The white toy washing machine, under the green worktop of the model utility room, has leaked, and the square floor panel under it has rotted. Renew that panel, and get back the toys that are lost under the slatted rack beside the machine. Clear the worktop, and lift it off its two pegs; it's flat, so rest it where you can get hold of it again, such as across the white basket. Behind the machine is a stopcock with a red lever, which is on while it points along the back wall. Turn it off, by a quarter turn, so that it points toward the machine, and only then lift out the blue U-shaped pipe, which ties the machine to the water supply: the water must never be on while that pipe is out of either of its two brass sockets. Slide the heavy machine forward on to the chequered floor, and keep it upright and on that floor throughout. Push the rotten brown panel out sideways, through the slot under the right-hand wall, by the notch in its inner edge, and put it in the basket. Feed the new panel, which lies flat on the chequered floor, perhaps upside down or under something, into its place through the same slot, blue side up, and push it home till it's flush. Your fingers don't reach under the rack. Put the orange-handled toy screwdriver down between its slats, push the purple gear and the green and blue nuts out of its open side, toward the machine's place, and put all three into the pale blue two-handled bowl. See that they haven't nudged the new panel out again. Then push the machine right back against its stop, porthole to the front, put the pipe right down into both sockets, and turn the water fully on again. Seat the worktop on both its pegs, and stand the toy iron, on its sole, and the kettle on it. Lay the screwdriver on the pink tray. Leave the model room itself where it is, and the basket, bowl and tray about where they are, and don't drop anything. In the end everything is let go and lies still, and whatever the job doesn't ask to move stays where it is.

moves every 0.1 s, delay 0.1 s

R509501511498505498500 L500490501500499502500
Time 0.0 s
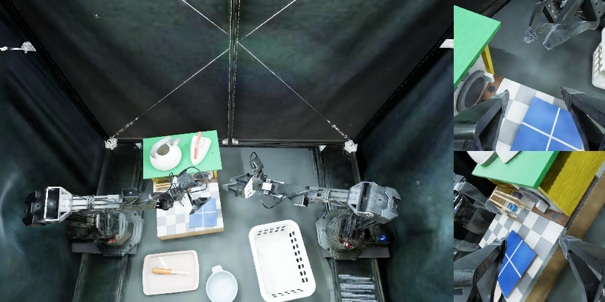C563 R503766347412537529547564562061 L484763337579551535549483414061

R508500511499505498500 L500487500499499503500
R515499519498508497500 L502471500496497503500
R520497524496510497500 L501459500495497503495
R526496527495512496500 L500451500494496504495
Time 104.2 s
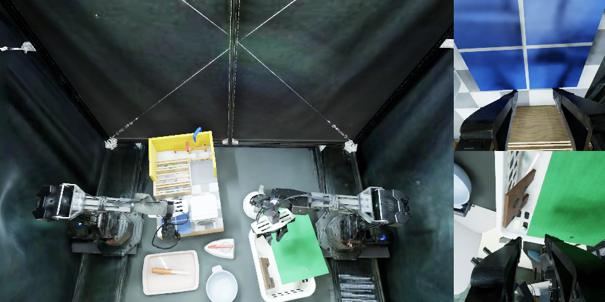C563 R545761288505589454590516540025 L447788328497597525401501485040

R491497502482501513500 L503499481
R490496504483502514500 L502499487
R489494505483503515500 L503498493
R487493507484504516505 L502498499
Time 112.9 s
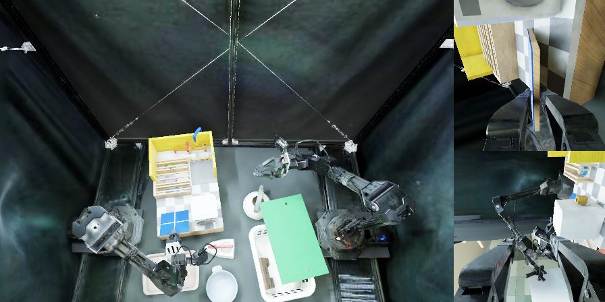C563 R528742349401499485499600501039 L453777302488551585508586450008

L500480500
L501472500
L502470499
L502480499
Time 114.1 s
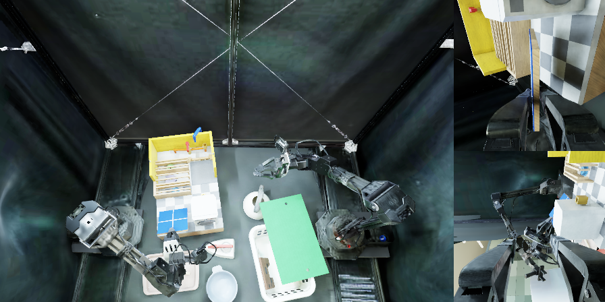C563 R528742349401499485499600501039 L453767302488551585508586450008

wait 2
L501487501503500501493
L503474503506500501493
L504464505508500501493
L505460506509500501493
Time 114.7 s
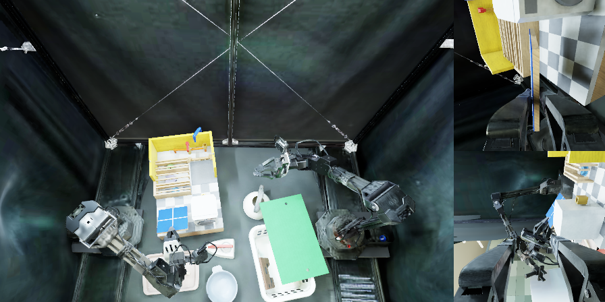C563 R528742349401499485499600501039 L454761302488547588507589454008

L506460507509500500493
L512462511510500500493
L518465514510500500493
L520468516510500500493
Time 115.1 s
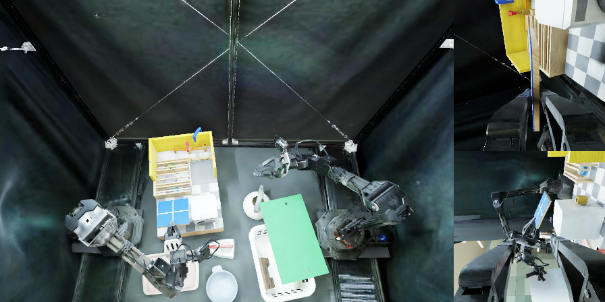C563 R528742349401499485499600501039 L457748305488536592505593464008

L526479519510500501493
L532488521510500501493
L534494522509500501493
L535498523509500501493
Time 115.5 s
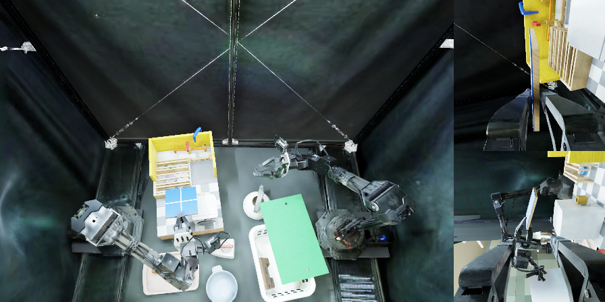C563 R528742349401499485499600501039 L465740312487526596504597474008

L536502523508500501493
L537504522507501501493
R495499499 L537504522507501501493
R490500499 L537503522507501501493
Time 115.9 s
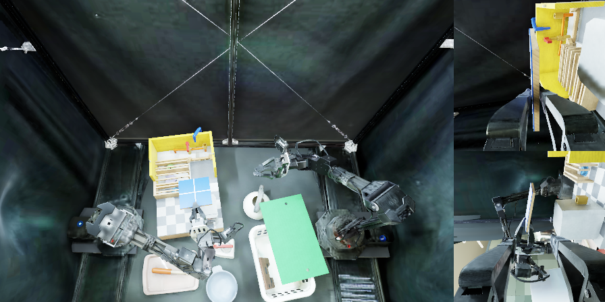C563 R528742349401500485499600501039 L477740320486517598503599483008

R486499498 L536503522507501501493
R484497497 L535503522507501500493
R485495499 L533503520507501500493
R487495500 L528502517506501501493
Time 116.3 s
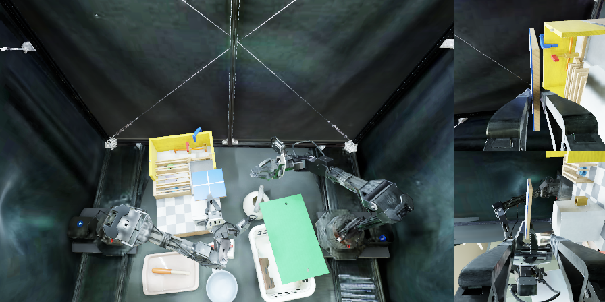C563 R524743348401500486500600500039 L489741328486509599502600491008

R489495499 L523502513504501501493
R491494500 L517501509503501500493
R494495499 L514501507
R496496500 L513501506502501500493
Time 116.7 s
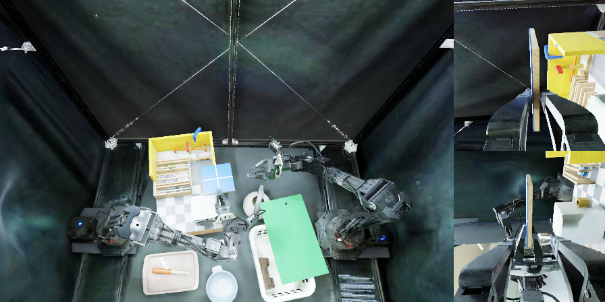C563 R522743348401500486501600500039 L496742333485504599501600496008

R497496501 L511500505502501500493
R497496500 L510500506
R497495500 L509500505502501499493
R498497499 L510500505
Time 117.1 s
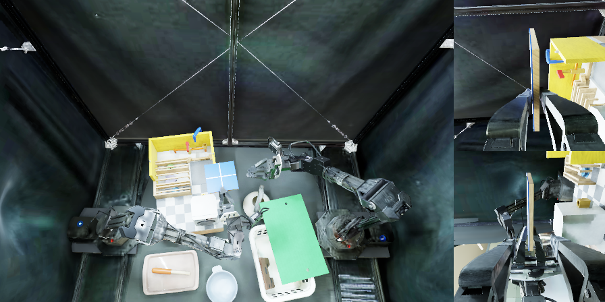C563 R521743348401500486500600500039 L499742335485503599501600498008

R499498500 L509499505502501500493
L507499504
L504499503
L503499501
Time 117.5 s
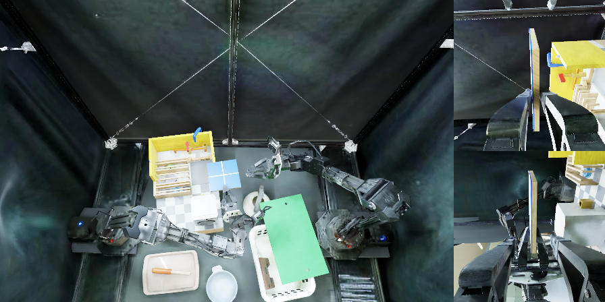C563 R521742348401500485500600501039 L502742336485501599500600499008

L503499499
L503500500
hold
hold
